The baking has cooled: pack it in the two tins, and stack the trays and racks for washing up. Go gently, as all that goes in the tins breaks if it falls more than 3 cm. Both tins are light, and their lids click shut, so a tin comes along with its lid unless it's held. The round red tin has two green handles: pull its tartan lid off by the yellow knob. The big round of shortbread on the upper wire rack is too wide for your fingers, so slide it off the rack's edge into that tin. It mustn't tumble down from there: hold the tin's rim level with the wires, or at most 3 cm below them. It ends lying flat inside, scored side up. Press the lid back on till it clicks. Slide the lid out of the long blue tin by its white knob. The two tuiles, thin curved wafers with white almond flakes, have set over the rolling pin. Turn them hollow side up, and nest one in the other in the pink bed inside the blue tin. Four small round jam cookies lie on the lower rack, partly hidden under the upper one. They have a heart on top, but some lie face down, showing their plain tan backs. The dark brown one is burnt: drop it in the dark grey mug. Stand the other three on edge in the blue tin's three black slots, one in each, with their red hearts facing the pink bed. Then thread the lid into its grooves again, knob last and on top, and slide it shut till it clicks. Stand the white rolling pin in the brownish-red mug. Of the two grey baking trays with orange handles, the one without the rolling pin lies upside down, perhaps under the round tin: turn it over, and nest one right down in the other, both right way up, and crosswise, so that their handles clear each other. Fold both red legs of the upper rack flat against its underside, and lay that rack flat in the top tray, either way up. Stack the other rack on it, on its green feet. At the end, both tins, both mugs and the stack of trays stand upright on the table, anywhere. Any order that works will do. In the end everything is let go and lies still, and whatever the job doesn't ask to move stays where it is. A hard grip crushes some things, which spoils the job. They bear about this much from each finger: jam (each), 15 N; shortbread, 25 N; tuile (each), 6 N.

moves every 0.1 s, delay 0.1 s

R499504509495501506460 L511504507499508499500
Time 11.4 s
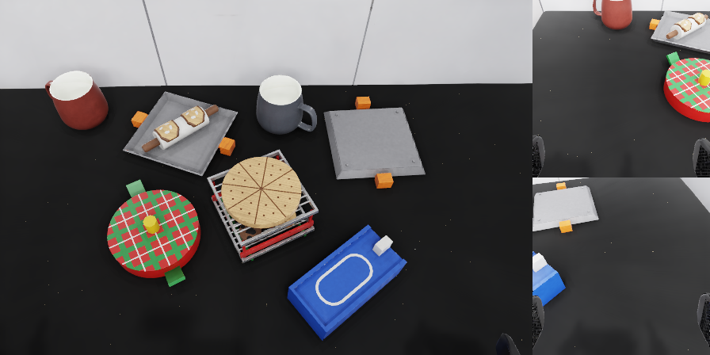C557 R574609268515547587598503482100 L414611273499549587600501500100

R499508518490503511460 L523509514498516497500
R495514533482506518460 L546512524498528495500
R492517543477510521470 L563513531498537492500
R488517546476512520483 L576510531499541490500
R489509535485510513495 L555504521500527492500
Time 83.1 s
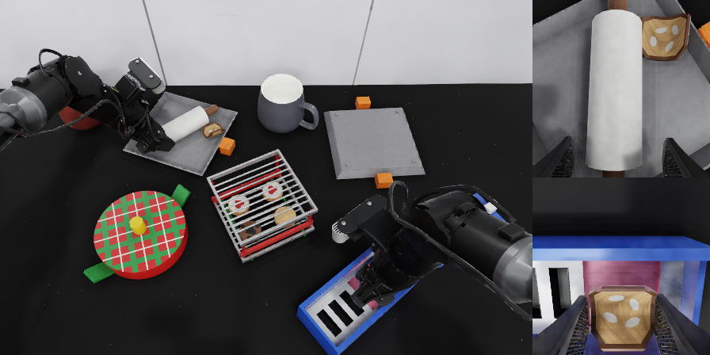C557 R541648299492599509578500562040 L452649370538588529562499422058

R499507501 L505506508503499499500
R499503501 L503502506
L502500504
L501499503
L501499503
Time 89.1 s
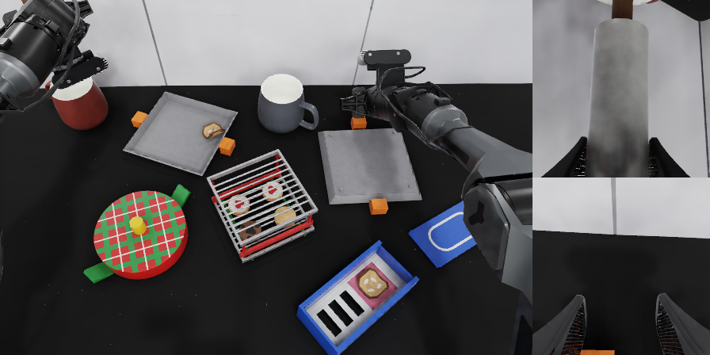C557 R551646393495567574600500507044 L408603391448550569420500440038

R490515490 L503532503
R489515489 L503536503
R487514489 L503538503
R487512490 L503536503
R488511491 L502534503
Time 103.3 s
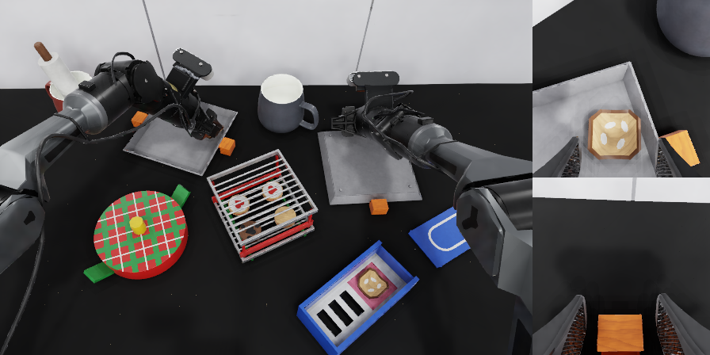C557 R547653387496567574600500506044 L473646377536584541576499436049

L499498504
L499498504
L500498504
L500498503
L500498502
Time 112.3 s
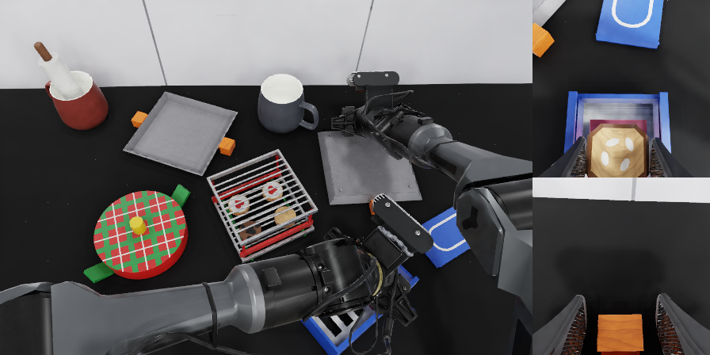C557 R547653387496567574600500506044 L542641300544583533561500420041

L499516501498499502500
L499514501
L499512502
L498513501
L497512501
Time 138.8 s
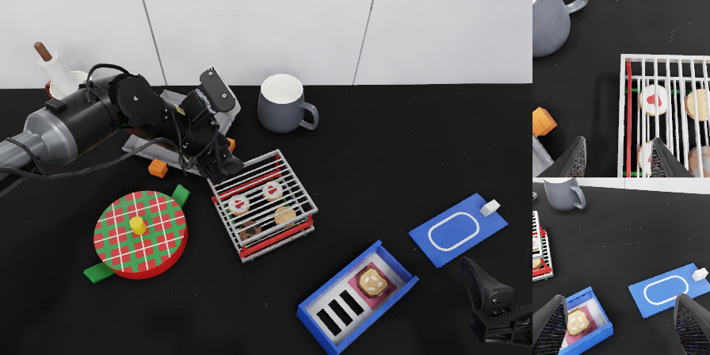C557 R561600289488552585599500514069 L488630344551582526545500411042

hold
hold
hold
L504507502500500500473
L509513505500500500473
L511515506501500500485
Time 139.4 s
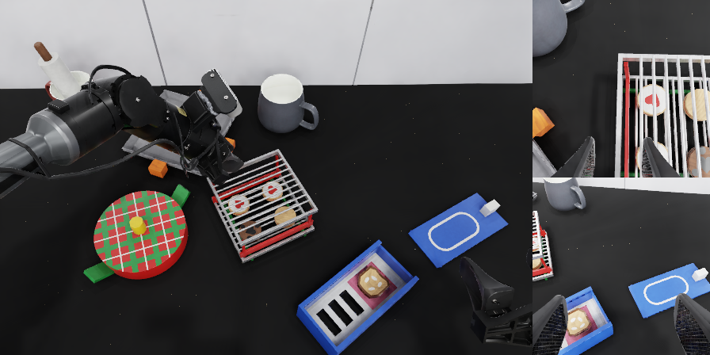C557 R561600289488552585599500514069 L488632344551582525545499411023

L510512508
L509508509
L508507509
L506503507
L503499506
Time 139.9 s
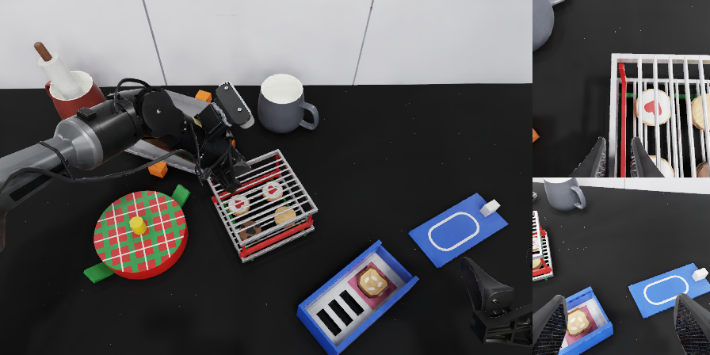C557 R561600289488552585599500514069 L492638345551583524544499410015

L502497505
L501496504
L501496504
L501496504
L501497504
L501498503
L500498502
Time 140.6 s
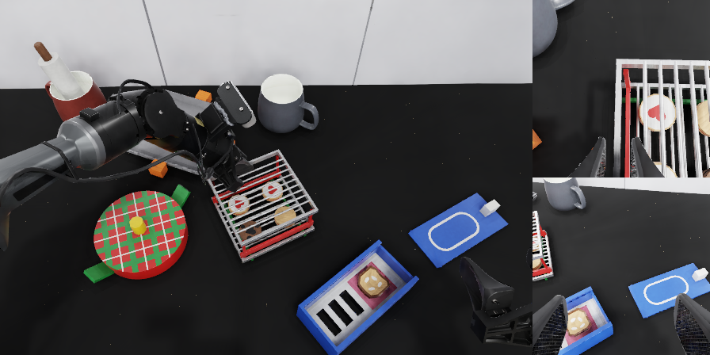C557 R561600289488552585599500514069 L492638346551582526545500411015

L500499500
hold
hold
L500500500499500500485
L500500500499500500485
hold
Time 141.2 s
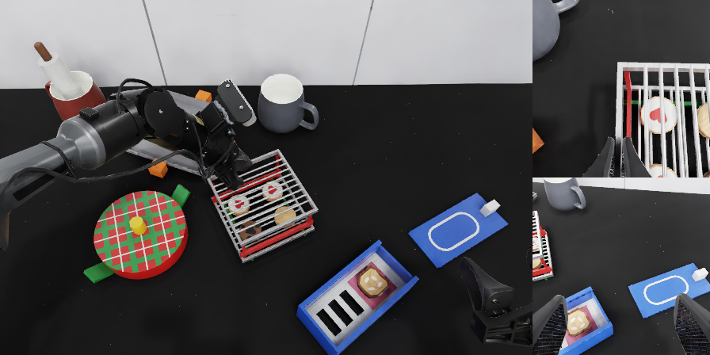C557 R561600289488552585599500514069 L492637347551582526545501411003

hold
hold
L499491499
L499480499
L498474500
L495471501
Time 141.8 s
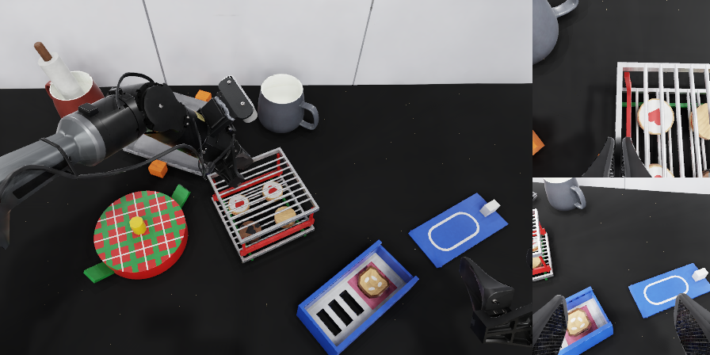C557 R561600289488552585599500514069 L493635347551582525544500410004

L484473510502494502498
L472476519503490503498
L453479533505482505498
L437481544506477507498
L427482550508472509498
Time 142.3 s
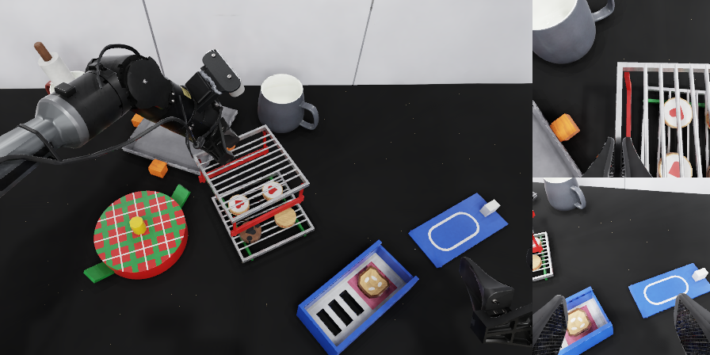C557 R561600289488552585599500514069 L482627355543584534556505417004

L424482551509471510498
L423485550511470511498
L423488550511469512498
L430492547512471512498
L436494545513474512498
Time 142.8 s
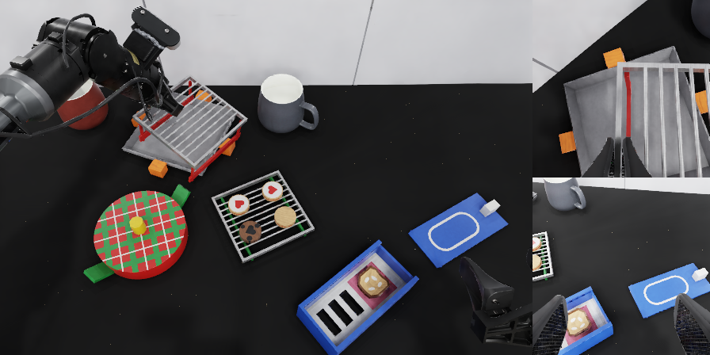C557 R561600289488552585599500514069 L453622376510582556581526447004

L451496535511481511498
L464496528510486509498
L480495518507492505498
L489494511506496502498
L494493507504498500498
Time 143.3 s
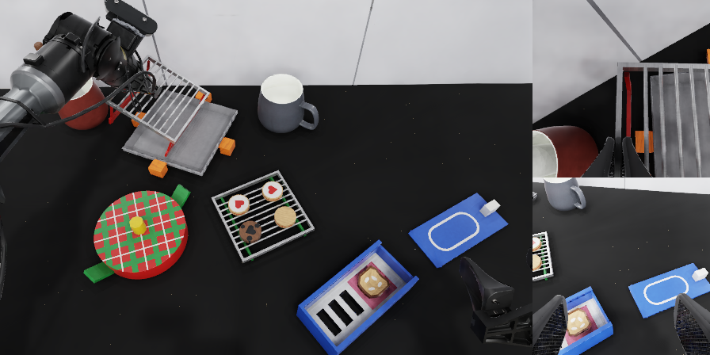C557 R561600289488552585599500514069 L440624384490577563585539464004

L495492505504499500498
L495493504503499500498
L495494504503499500498
L496494503
L497495502
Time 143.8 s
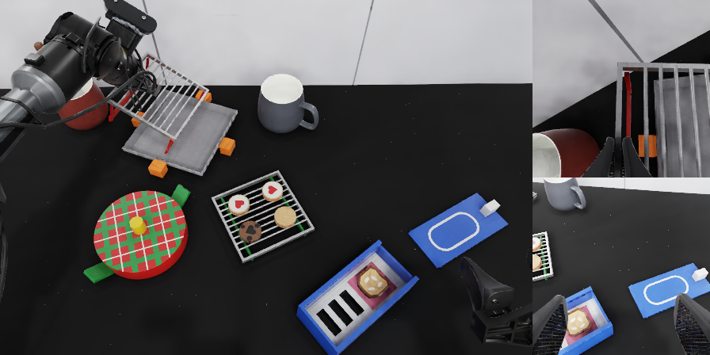C557 R561600289488552585599500514069 L440623385490576564585540466004

L498496501
L500497500
L500497500
L500498500
hold
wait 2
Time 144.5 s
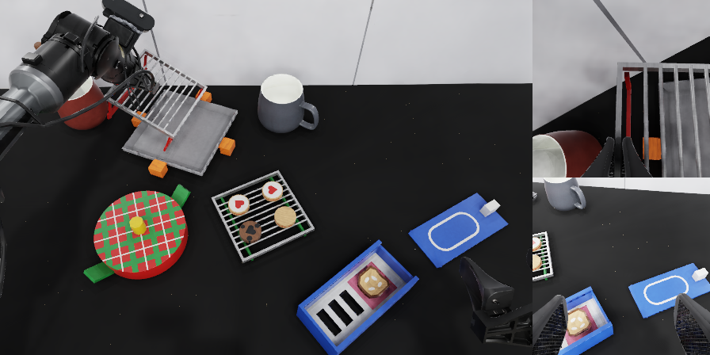C557 R561600289488552585599500514069 L439622386490575565585540467004

hold
hold
R496504500497497499481 L500507500
R492507500494495498481 L500514501499501500497
R482514510493490496491 L502517499
R474519519492487496500 L504519498
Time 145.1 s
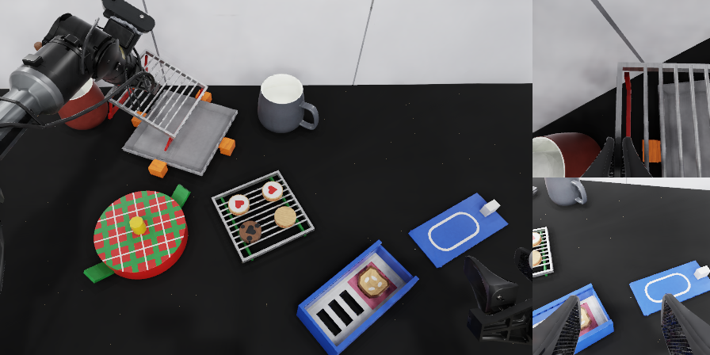C557 R560602290487555582599499516051 L440623386490575566585540466004

R464524533495485497500 L510519495
R459529543498485497500 L514518494
R454533546501486499500 L519519493
R451535545503486500500 L520520493
R448538541504488502500 L518522493
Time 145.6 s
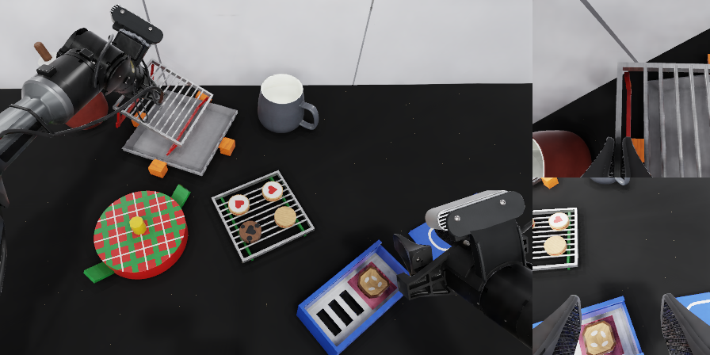C557 R545615305474562573593497536051 L442628385490575566585541467004

R447540537506488503500 L517525493498501500498
R446543531507490506500 L515527494
R447545527508491506500 L513528495
R453540522508493506500 L510523496
R459535518508495506500 L507517497
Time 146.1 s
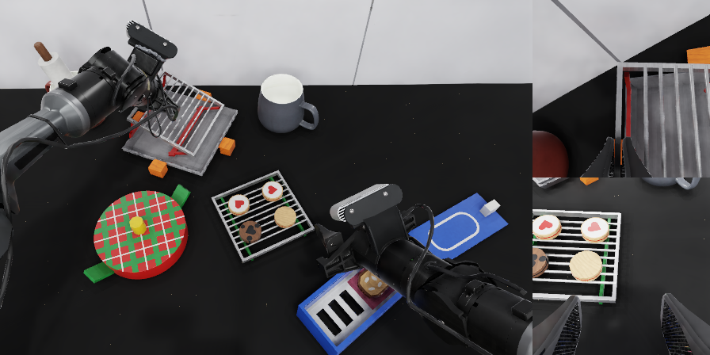C557 R524636319460558571587499550051 L447633383490574566586540468004

R468524513507497506500 L507511496495501494497
R476515509506498505500 L509507495493501488497
R486506505503499504500 L510504495491502483498
R492499502502500503500 L510499496491502481497
R494496501 L509500495491501480498
